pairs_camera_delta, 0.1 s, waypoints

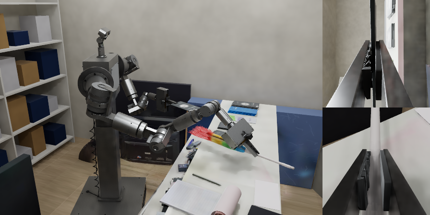R 449 218 1351, 62 76 -19, -67 40 -63, 9. L 97 -28 1978, 71 24 -66, 0 94 34, 3. Base. Camera 1054, 0 -94 -34

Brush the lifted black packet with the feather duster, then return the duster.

R: position x=+5 y=+27 z=-20 rotation rx=-4.4 ry=-2.6 rz=+4.6 grip=-9 | L: position x=+0 y=+0 z=+0 rotation rx=+0.1 ry=+0.0 rz=-0.1 grip=-3 | base forward=+0 left=+0 turn_left=+0.0
